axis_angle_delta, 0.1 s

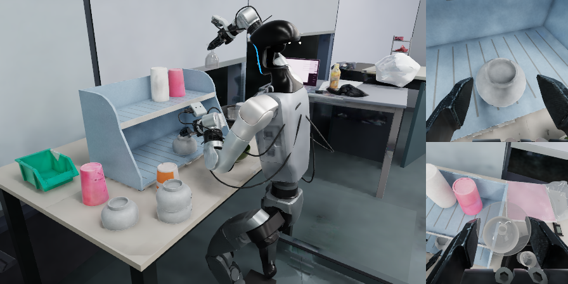R 391 -234 402, 80 11 -59, 18 -98 6, 52. L 337 7 113, 85 -29 -45, -32 -95 0, 74. Camera -343 922 528, 49 -78 -37, -85 -53 0

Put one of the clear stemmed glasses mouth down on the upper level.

right position: 0.5 4.4 -0.6; rotation: -0.03 0.14 0.99 7.7; gripper: 3.5
left position: 0.0 0.0 0.0; gripper: 7.4
